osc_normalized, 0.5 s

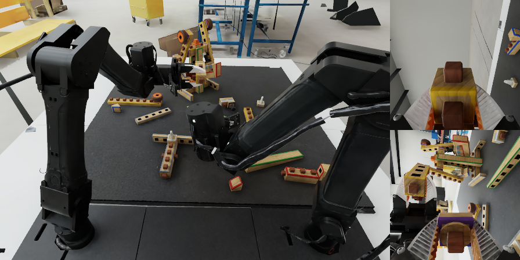R 293 -7 199, 99 7 -14, -12 -18 -98, 30. L 412 -1 254, 3 -100 0, 1 0 -100, 31. Camera -218 11 557, 77 0 -64, 1 -100 1

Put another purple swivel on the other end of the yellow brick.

[0.124, 0.005, 0.039, 0.033, -0.043, -0.038, 0.57, 0.001, 0.001, 0.003, -0.005, 0.003, 0.001, 0.58]
